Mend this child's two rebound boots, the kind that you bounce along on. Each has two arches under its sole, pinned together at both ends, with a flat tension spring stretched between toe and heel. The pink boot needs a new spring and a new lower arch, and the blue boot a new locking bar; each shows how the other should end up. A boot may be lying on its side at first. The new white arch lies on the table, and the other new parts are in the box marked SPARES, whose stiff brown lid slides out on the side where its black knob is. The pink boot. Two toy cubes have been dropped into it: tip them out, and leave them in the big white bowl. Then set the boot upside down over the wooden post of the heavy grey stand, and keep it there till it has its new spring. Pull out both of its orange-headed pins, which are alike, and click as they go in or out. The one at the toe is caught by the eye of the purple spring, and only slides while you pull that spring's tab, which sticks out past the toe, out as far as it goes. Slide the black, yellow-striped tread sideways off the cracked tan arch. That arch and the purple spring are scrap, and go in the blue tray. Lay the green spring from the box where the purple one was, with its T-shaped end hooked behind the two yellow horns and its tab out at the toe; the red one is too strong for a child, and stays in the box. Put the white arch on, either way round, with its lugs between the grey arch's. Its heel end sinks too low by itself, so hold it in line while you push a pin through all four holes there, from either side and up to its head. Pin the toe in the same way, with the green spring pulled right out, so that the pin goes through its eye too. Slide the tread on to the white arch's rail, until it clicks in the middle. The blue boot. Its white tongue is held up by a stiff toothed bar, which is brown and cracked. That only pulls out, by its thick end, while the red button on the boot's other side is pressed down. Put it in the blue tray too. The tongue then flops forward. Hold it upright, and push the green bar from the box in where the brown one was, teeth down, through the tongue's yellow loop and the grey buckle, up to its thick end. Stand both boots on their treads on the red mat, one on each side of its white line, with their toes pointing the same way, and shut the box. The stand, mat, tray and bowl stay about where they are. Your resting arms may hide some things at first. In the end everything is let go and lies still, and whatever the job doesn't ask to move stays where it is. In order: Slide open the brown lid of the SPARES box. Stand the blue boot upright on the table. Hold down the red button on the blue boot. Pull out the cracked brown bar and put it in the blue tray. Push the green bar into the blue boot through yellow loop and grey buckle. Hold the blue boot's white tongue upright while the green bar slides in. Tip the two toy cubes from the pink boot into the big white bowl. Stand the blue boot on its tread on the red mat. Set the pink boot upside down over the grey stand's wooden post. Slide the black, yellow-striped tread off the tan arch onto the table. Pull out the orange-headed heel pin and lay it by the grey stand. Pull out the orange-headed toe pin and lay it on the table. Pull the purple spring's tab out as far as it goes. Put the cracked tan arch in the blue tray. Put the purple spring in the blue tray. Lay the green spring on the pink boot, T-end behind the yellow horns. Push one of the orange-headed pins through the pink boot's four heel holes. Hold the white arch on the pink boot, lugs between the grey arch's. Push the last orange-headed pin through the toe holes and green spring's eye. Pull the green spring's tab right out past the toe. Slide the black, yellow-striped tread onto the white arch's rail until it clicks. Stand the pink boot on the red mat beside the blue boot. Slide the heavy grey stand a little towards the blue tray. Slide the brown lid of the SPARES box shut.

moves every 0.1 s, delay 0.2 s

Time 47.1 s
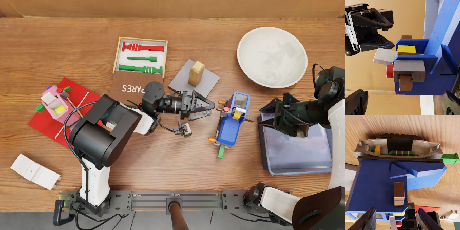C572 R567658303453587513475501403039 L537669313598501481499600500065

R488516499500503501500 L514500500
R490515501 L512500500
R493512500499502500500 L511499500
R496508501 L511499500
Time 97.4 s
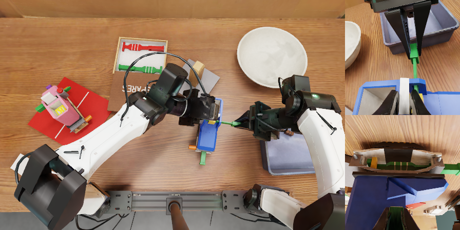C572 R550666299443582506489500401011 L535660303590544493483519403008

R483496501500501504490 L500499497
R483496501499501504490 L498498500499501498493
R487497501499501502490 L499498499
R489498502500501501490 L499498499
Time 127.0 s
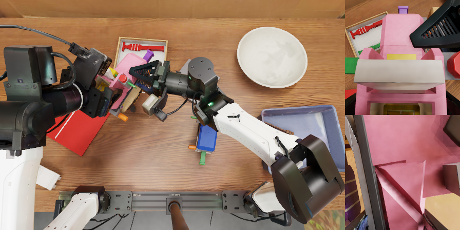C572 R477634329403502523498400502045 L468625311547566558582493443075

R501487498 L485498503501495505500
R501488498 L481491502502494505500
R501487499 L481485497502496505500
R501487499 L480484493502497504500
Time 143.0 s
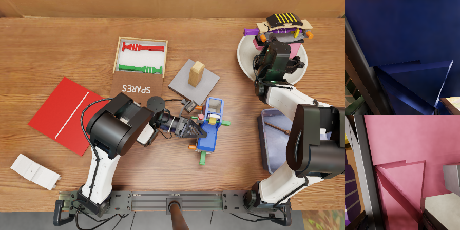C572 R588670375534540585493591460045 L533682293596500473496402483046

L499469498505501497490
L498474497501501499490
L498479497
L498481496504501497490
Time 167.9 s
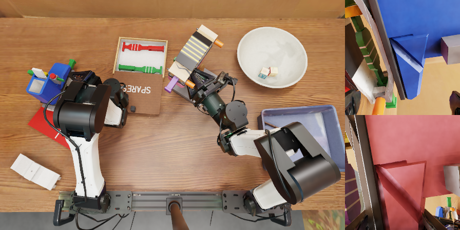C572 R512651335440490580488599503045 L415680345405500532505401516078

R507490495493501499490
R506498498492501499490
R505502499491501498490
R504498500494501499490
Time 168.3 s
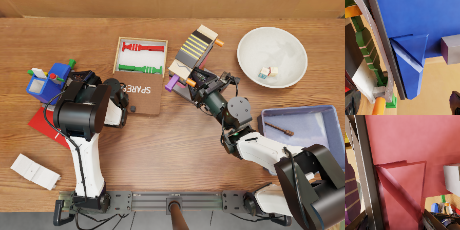C572 R513650333440501580492599492045 L415680345405500532505401516078

R503492500
R502491500
R502491500
R502492500
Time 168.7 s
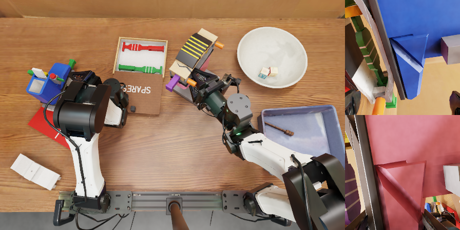C572 R514652333441510580494599484045 L415680345405500532505401516078

R502492500
R502492500
R502492500
R501494501
R500496501
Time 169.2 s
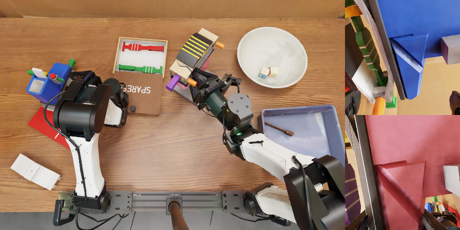C572 R514651333441509580494599484045 L415680345405500532505401516078

R500498501
hold
hold
hold
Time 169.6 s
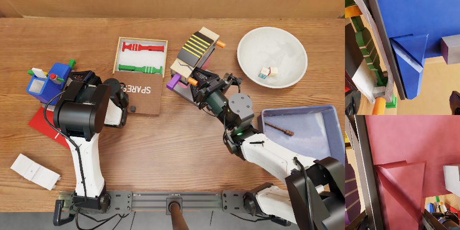C572 R515650333442508581493599485045 L415680345405500532505401516078

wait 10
R498510498498499499490
R496520497496499498490
R497525497495499499490
R498530497494499498490
R499537497493499498490
R499540495492499498490
R500545493491499497490
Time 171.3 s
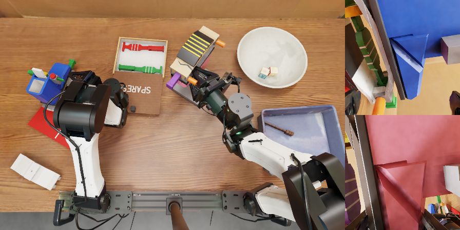C572 R514651334441506581492599487045 L415680345405500532505401516078

R500553491489499496490
R500560491488499496490
R500567492486499495490
R501574492483499494490
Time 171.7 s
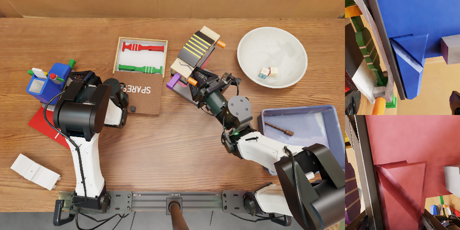C572 R514651334442500581489599492045 L415680345405500532505401516078

R501573491481499493490
R502572491479499492490
R502579490478499492490
R502578490478499492490
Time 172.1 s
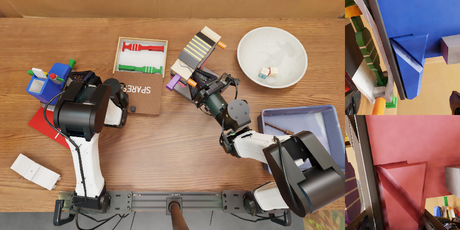C572 R514652334441495581488599497045 L415680345405500532505401516078

R502578490476499492490
R502575489476499492490
R502575489476499492490
R502575489476499492490
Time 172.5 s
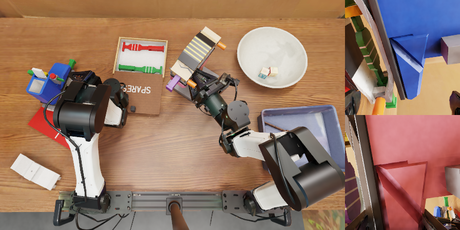C572 R514652334441493580488599500045 L415680345405500532505401516078

R502575489475500492490
R502576489475500492490
R503575490476500492490
R503575490475499492490
R503575490475499492490
R502575489476499492490
R502574489476499492490
R502575489475500492490
R500500500500500500490
hold
R499506500
R498506500
R499494502
R499482505499500500490
R499480504499499500490
R500481501500499500490
R500488498497499499490
R499494497495498498490
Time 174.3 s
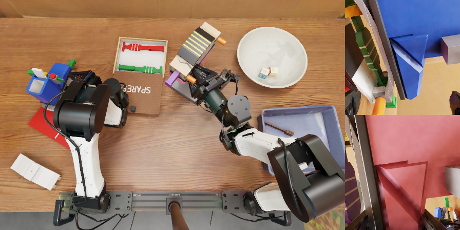C572 R514648336441495581489599498045 L415680345405500532505401516078

R498501497495498498490
R499503497497498499490
R499506497497499499490
R500510496495499498490
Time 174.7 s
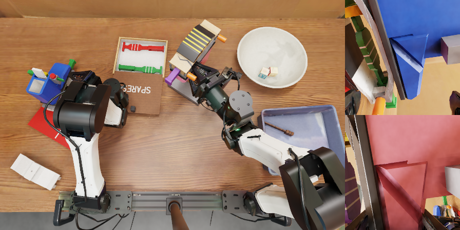C572 R514647336440501580491599493045 L415680345405500532505401516078

R500511496495499498490
R500509496496499499490
R500508496497499499490
R500507496497499499490
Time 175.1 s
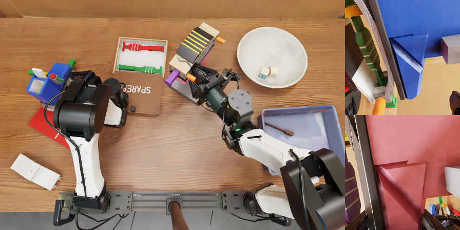C572 R514649336440505580493599489045 L415680345405500532505401516078

R500506496
R500504496
R500504496
R500504496
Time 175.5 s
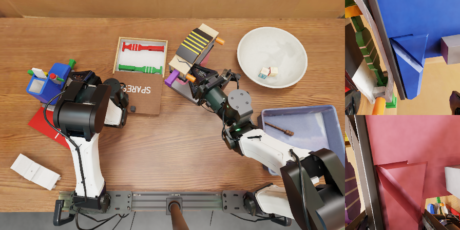C572 R514650335440506580494599487045 L415680345405500532505401516078

R500504496
R500505497
R500505497
R500506498
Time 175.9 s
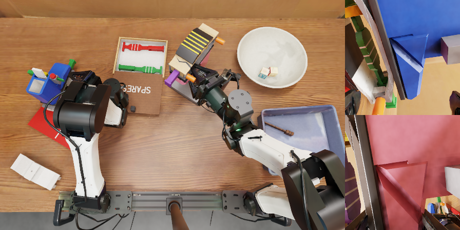C572 R514649335440506579494599488045 L415680345405500532505401516078

R501506498
R501506498
R501506498
R501505498
R500503499
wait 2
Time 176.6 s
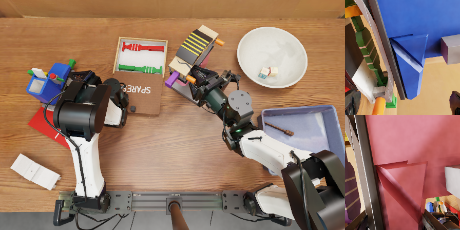C572 R514651335439507579494599486045 L415680345405500532505401516078

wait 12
R498515498497500499490
R496531496494500497490
R496542495492499496490
R496549495489499496490
R497555494487499496490
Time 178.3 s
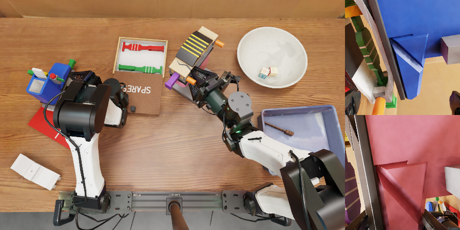C572 R514652334439507579494599487045 L415680345405500532505401516078

R497559492486499496490
R498564491485499495490
R499561490486499496490
R499558489487499496490
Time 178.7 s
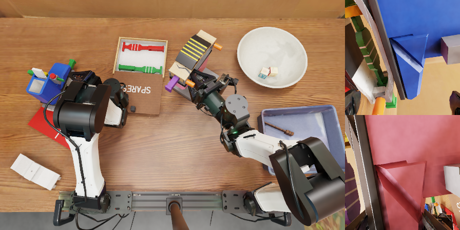C572 R514657335440508580494599486045 L415680345405500532505401516078

R499559488486499496490
R499559487486498496490
R499558487487498496490
R499557487487498496490
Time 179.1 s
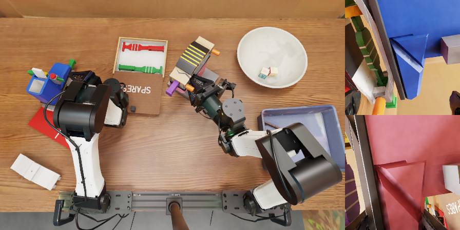C572 R514665335441509580494599485044 L415680345405500532505401516078

R498553487487498496490
R498549487488497496490
R499546487488497496490
R499545487488497496490
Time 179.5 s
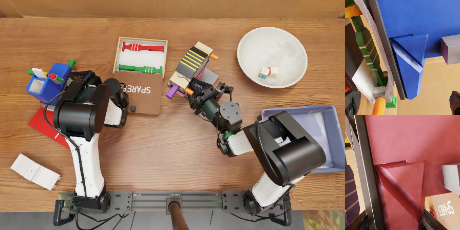C572 R514671335441509581494599485044 L415680345405500532505401516078

R498532490491497498490
R498520493494497499490
R499521493493497499490
R498522492493497499490
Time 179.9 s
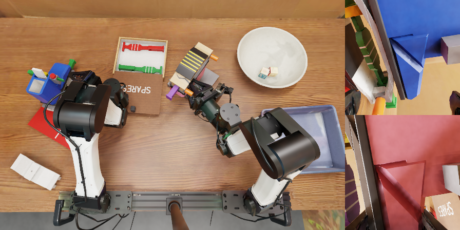C572 R514671335441507581494599486044 L415680345405500532505401516078

R498522492493497499490
R498522492493497499490
R498522493493497499490
R498522493493497499490
R498522493493497499490
R498522492493497499490
R501536491488498496490 L506498502495505502500
R504549489484499494490 L512496505491511503500
R502533492490499496490 L517494504488514504500
R500517495495499498490 L519490505489515504500
R499505498499499499490 L519491505489514504500
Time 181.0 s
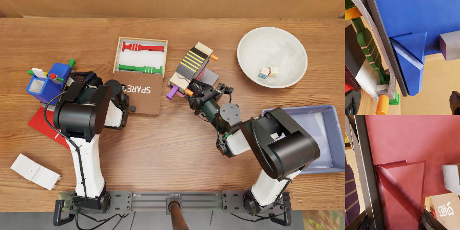C572 R514671335441507581494599487044 L417680345407500536508403521078

R499506498499499499521 L522491504486516505500
R499506498498499499521 L526490503485518506500
R504511495496500498518 L528487502485519507500
R509520492492501496500 L529487502484520507500
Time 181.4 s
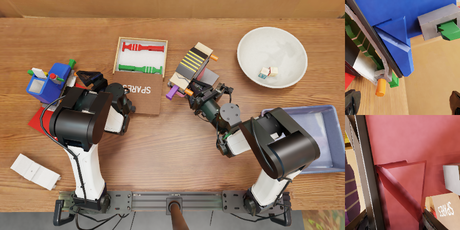C572 R514671335441506581493599487055 L424678344413502549516407532078

R510519486491500496500 L529488502484520508500
R510518482490498495500 L530488502485520508500
R513516479490498495500 L531489502485521509500
R515513477490498496500 L531490501485521509500
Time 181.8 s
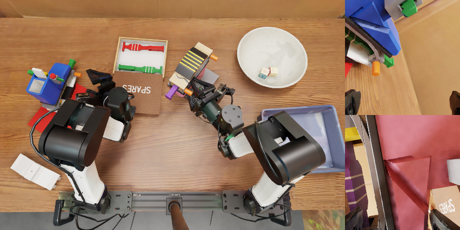C572 R515670332441509580494599485064 L434673343425506566531416543078

R515504479490499496500 L531489500486521510500
R514496482490499496500 L531489500486521510500
R509496488493499498500 L531489500486521510500
R505504493495499499500 L532488500486521510500
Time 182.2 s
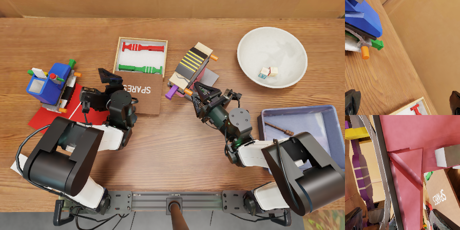C572 R519667327441515580497598479064 L443670342437510577546425548078

R502522495492499497500 L534483503489521510500
R502527496491499497500 L535478506491521509500
R502524496492499497500 L535478506492521509500
R502524496492499497500 L536475507493521509500
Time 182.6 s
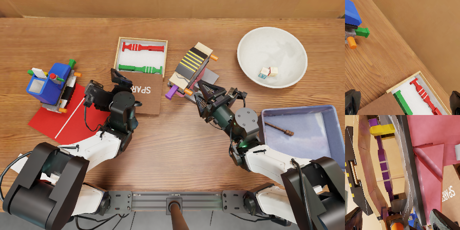C572 R521661325441513580496598481064 L452667340453517586564439547078

R501523496493500497500 L537473507493522509500
R501517498495500498500 L537473506493522510500
R500511499496500499500 L537473506494522509500
R500505500 L538473506494522509500
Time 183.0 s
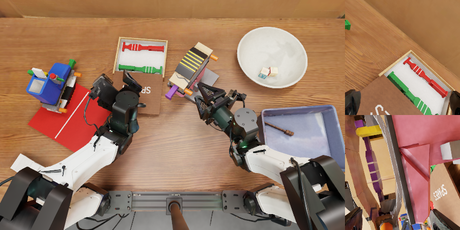C572 R521665324441518579498597476064 L462664338469525592579453540078

L538473505494523509500
L538472504495523509500
L538471503495523509500
L539471503495523509500
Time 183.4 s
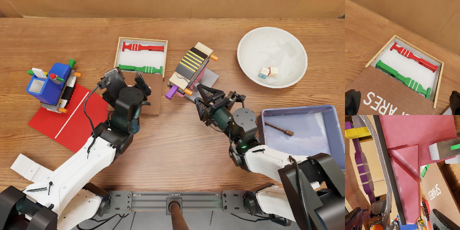C572 R521667324441520578499597474064 L472660337486534593591467526078

L540475504495524509500
L540478504495524509500
L540479503495524509500
L540478502495524509500
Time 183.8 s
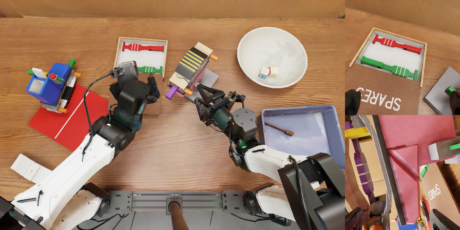C572 R521667324441520578499596474064 L482656335502542591598480507078

L541479502495525509500
L541479502495525508500
L542480502495525508500
L542480502495526507500
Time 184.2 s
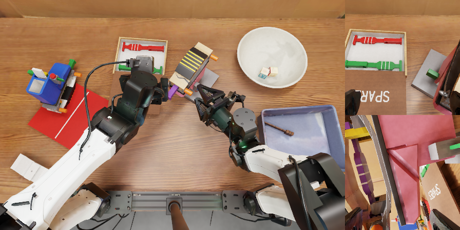C572 R521667324441521578499596474064 L491651332517551584598490486078

L543480501496526507500
L541481501497525506500
L533485502498519503500
L528487502498517503500
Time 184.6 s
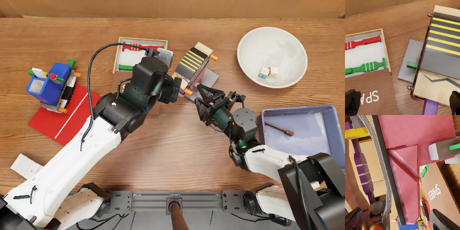C572 R521667324441521578499596474064 L501646330531559574593498463078

L525489502498515503500
L525488503498514502500
L522489503499512501500
L518494506499507500500
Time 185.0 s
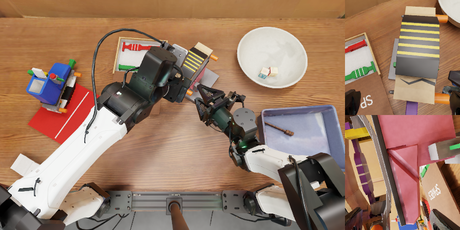C572 R521667324441521578499596474064 L508644329539564566586501449078

L514498508499504500500
L512502510
L510501510
L508501509500500498500
